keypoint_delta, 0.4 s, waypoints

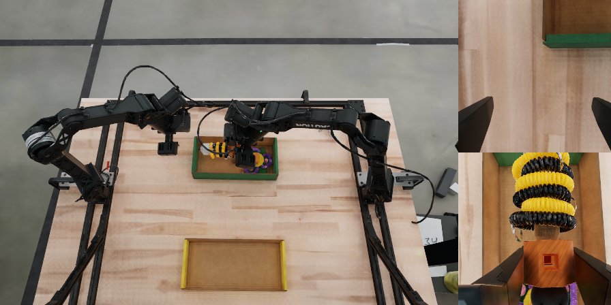R 11 927 432, -42 91 2, 3 0 100, 36. L -191 943 499, 22 95 20, 0 21 -98, 79. Camera 1047, -1 91 41, 100 1 0

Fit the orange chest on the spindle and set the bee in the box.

R500500500501500536499500465 L384530613450496456454527469
